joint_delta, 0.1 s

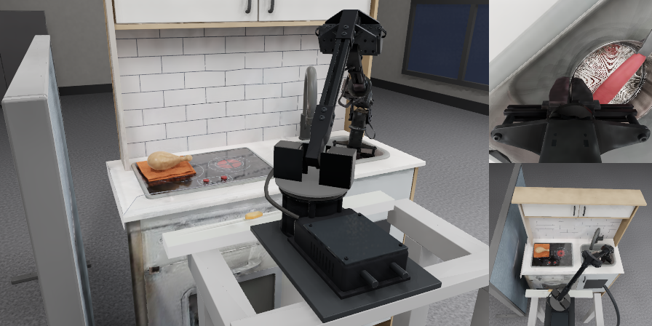R joints -45 49 -15 7 58 -14, 310 -289 29, 3 8 -100, 57 81 8, 5. Camera -466 283 391, 87 -34 -36, -36 -93 0

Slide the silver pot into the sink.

R496507499509485502495
